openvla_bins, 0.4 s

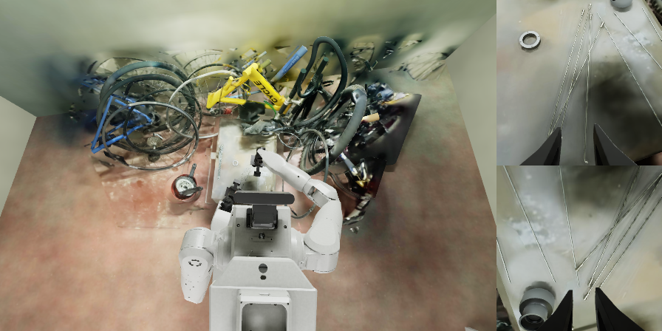R 60 -2 1533, -7 32 95, -99 -14 -3, 18. L -68 142 1458, 26 -40 88, 93 35 -12, 27. Camera 1557, 0 -31 -95

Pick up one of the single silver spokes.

125 132 139 128 131 113 53 128 128 128 128 128 128 76
